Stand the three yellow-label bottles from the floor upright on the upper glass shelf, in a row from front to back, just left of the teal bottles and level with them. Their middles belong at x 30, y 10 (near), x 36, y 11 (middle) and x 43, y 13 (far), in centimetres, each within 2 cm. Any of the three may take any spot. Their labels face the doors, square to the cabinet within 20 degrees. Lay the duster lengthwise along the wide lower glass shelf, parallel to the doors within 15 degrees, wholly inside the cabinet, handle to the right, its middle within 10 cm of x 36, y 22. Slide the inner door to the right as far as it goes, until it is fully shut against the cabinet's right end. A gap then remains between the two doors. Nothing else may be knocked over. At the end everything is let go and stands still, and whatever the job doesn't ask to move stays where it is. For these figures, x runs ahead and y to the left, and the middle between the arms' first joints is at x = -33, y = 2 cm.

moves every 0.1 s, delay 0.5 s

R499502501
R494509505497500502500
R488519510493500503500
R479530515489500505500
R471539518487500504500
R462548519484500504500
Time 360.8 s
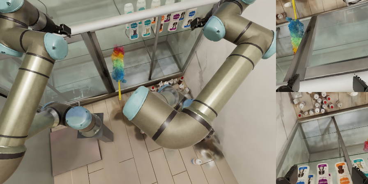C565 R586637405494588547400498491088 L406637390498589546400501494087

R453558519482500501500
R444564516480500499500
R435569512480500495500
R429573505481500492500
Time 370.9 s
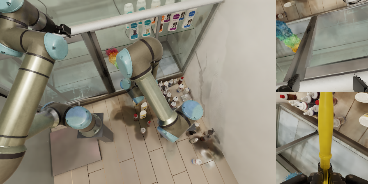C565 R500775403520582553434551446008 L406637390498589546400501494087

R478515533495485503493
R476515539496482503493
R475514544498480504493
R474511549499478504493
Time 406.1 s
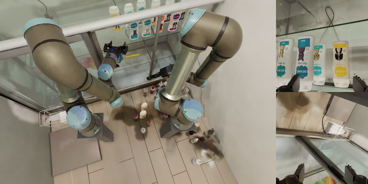C565 R526753397421562501449436442069 L472680424513527595401500513087

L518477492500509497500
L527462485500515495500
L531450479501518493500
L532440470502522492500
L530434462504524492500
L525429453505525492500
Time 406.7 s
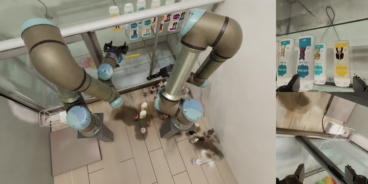C565 R526753397421562501449436442069 L475677423518527595402501518087

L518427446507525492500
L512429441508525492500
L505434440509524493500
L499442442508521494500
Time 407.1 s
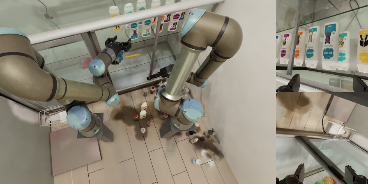C565 R526753397421562501449436442069 L486658413543523587410509542087

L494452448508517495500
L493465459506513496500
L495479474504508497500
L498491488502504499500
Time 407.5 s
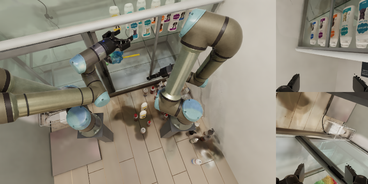C565 R526753397421562501449436442069 L491633393570510571428512569087

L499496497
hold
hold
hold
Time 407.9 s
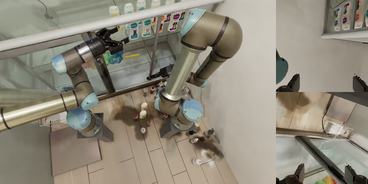C565 R526753397421562501449436442069 L490619377582501557443509582087

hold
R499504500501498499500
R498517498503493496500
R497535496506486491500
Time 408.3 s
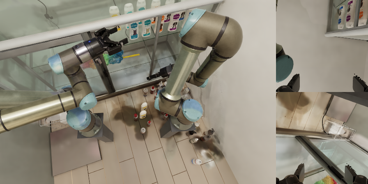C565 R526753397421562501449436442069 L490618376582500557444508582087

R496555493508479487500
R494571492510472483500
R493585490513467481500
R493594488515464479500
R494600485516462479500
R494601482517461478500
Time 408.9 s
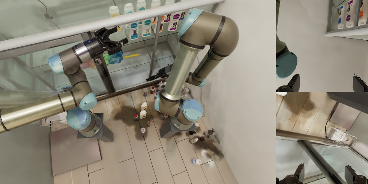C565 R526761397426567496452443433069 L490618376582500557444508582087

R495599480517462479500
R496592477517464480500
R499582476516467482500
R501570474514470484500
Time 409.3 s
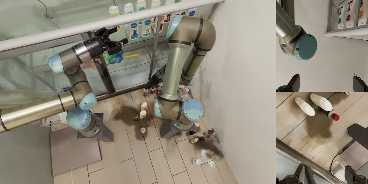C565 R524792393449584483474466410069 L490618376582500557444508582087

R502556476512476487500
R503540480509482490500
R502524487506489494500
R502511493502495497500
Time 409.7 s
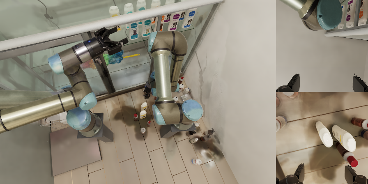C565 R522826387481597487514489401069 L490618376582500557444508582087

R500504497
hold
hold
hold
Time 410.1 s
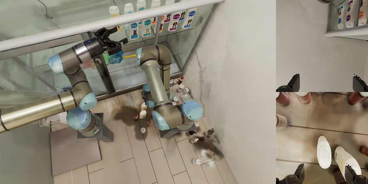C565 R523845379498600499541500409069 L490618376582500557444508582087

hold
R500517501
R500553504500498500500
R501585503500497500500
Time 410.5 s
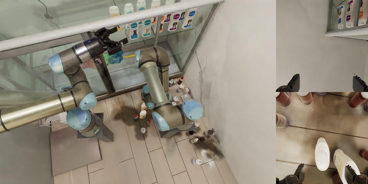C565 R523847378500600500543500410069 L490618376582500557444508582087

R502580500500496500500
R502543498
R501512499
hold
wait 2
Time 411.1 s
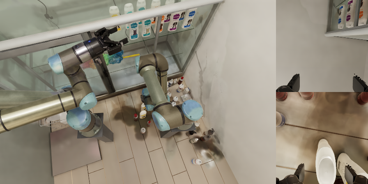C565 R523866379500600500545500411069 L490618376582500557444508582087

R501500500500500500460
R500500500500500500460
R500499500500500500460
R500499499500500500460
R500493499500500500460
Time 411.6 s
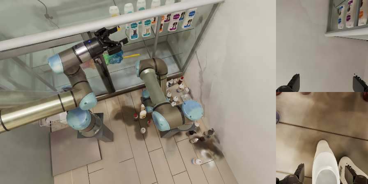C565 R523873379500600500547500411069 L490618376582500557444508582087

R500488501500500500460
R499489502500500500461
R499495503
hold
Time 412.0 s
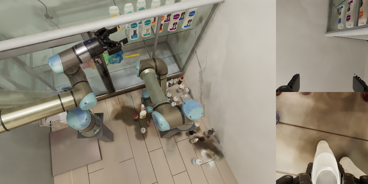C565 R523873379500600500546500411040 L490618376582500557444508582087

hold
hold
hold
hold
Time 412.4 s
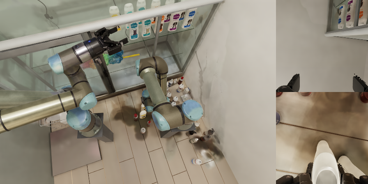C565 R523870378500600500546499411040 L490618376582500557444508582087

hold
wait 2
R499493502
R498474506499499500490
R496448510497497500490
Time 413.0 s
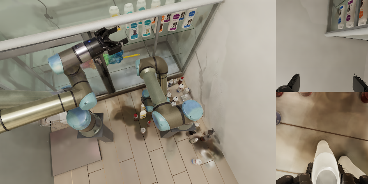C565 R523870379500600500546500411040 L490618376582500557444508582087

R496425510495496500490
R497412505494496500490
R499409497495496500490
R501415490495496500490
R502431486496497501490
R502455488497498501490
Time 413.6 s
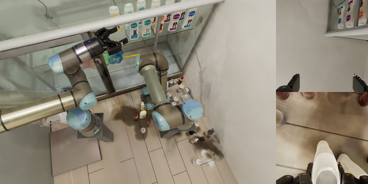C565 R522855382500600497549497413040 L490618376582500557444508582087

R502480493
R501495498
hold
hold
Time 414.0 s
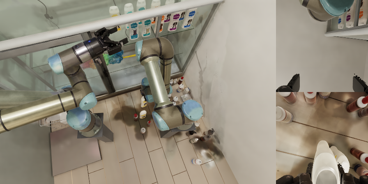C565 R522827380501600491553492415040 L490618376582500557444508582087

hold
R501496500499503501490
R500485503495512505490
R500468507490525510490
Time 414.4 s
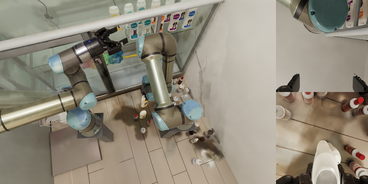C565 R522819378500599489554491416040 L490618376582500557444508582087

R499450513486537516490
R500434516482547519490
R500421520480553523490
R502411524478556524490
R505407528479555525490
R508410530480552525490
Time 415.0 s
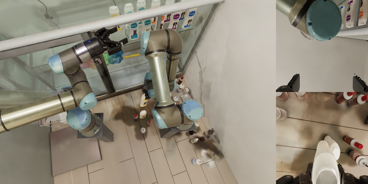C565 R522812379489598482538487408040 L490618376582500557444508582087

R511421529483545523490
R511438524487535519490
R509460516492522512490
R504482507496510505490
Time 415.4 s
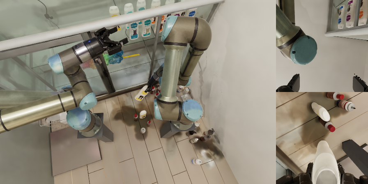C565 R522783387449584479481465408040 L490618376582500557444508582087

R501496502499503501490
hold
hold
hold
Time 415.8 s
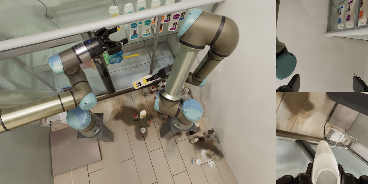C565 R526756396423563498451439437040 L490618376582500557444508582087

hold
L502503501
L508510505499500502500
L517522511498499505500
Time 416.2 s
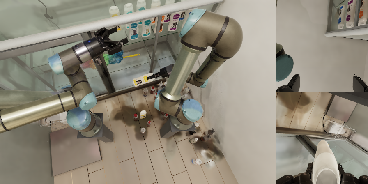C565 R526753397421562502449437441040 L490618376582500557444508582087

L526535516498499509500
L534547520498498512500
L539560521498498515500
L541571522497498517500
L541582521498499519500
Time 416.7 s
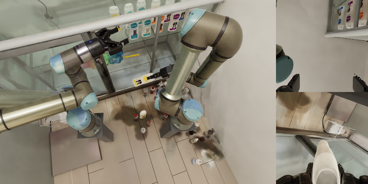C565 R526754397421561502450437441040 L491620378582502557443508582087

L539591519498499521500
L535598515499499522500
L528603511499499523500
L521607507500500524500
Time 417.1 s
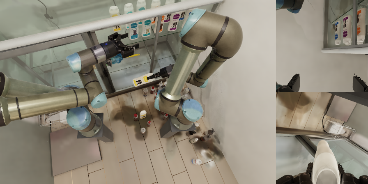C565 R526754397421561502450437441040 L503637385579516559440501580087

L513607503500501524500
L504605500500501524500
L496600497501501523500
L490593495502502522500
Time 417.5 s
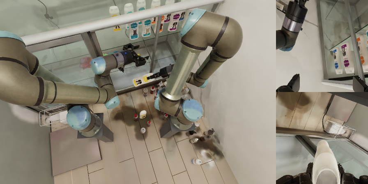C565 R526754397421561502450437441040 L518675393570540559441486579087

L485584493502503520500
L482574493501503518500
L481562492501502516500
L483549493501502513500
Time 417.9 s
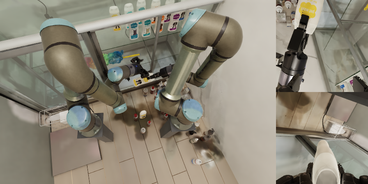C565 R526754397421561502450437441040 L520713393555559559448469580087

L486535495501502510500
L491521497501501506500
L496509498
L500502499
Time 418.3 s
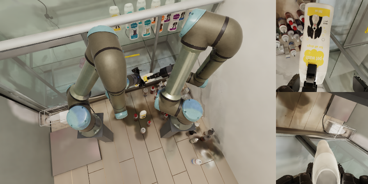C565 R526754397421561502450437441040 L515739391543569558458458581087

hold
hold
hold
L508515510
